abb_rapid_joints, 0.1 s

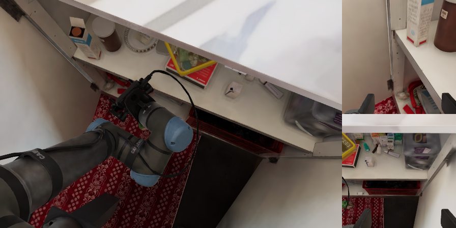R joints -73 -53 -110 -77 82 14, 374 -281 960, 52 1 -85, 1 -100 0, 88. L joints -96 -122 -128 -4 143 -69, 508 248 558, 27 78 -56, 94 -33 -1, 85. Camera 385 14 1253, 16 7 -98, 39 -92 0
T_ROB_R: MoveAbsJ [-72.6,-53.1,-110.4,-77.2,82.5,14.3], vmax, fine, tool0;
T_ROB_R: g_MoveTo 87.6;
T_ROB_L: MoveAbsJ [-96.1,-121.8,-128.1,-3.5,142.8,-68.7], vmax, fine, tool0;
T_ROB_L: g_MoveTo 84.7;

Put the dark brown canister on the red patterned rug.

T_ROB_L: MoveAbsJ [-94.3,-120.0,-114.8,-25.2,144.1,-77.1], vmax, fine, tool0;
T_ROB_L: g_MoveTo 85.3;
